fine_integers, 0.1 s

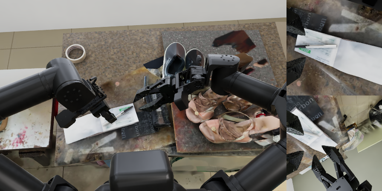R 363 -3 155, -18 83 -53, 51 54 67, 36. L 349 110 116, 12 -19 -97, 85 53 0, 49. Camera 40 -4 990, 40 -2 -92, -4 -100 1
36300,-296,15503,-5371,-23834,-12274,3559,34920,11047,11618,14254,25721,-1618,4932

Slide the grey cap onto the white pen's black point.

done
